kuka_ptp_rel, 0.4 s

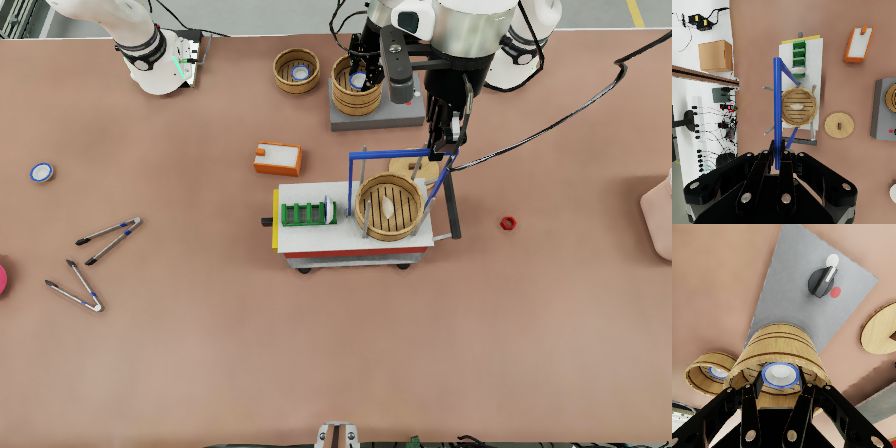R joints 54 40 38 -92 -36 103 -16, 106 72 120, 18 -30 -94, 86 51 0, 60. L joints -16 2 -23 -99 13 112 45, 520 171 429, 25 1 -97, -97 -4 -25, 13. Camera 829 27 933, -35 -2 -94, 0 100 -2

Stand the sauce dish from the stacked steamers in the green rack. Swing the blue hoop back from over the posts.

R: PTP_REL {A1 0.05, A2 -0.02, A3 -0.03, A4 0.03, A5 -0.04, A6 -0.12, A7 -0.03}
R: GRIP(20.1)
L: PTP_REL {A1 0.39, A2 7.91, A3 1.06, A4 8.73, A5 2.60, A6 -1.11, A7 1.65}
L: GRIP(0.3)
